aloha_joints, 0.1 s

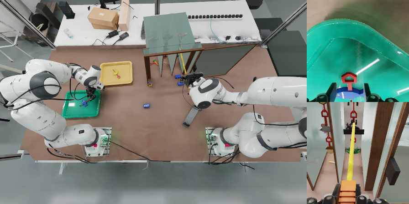R joints 70 -14 -28 -150 -112 141 130, 452 -222 249, 86 8 -51, 11 -99 3, 22. L joints 12 19 -10 -138 39 121 19, 353 641 35, -42 49 -77, -76 -65 0, 42. Camera -33 28 1051, 32 1 -95, -1 -100 -2
[0.214, 0.333, -0.183, -2.407, 0.688, 2.106, 0.330, 0.50, 1.224, -0.238, -0.487, -2.623, -1.947, 2.464, 2.269, 0.26]

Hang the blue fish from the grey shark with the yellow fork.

[0.212, 0.358, -0.177, -2.400, 0.708, 2.121, 0.318, 0.50, 1.224, -0.238, -0.487, -2.623, -1.947, 2.464, 2.269, 0.00]
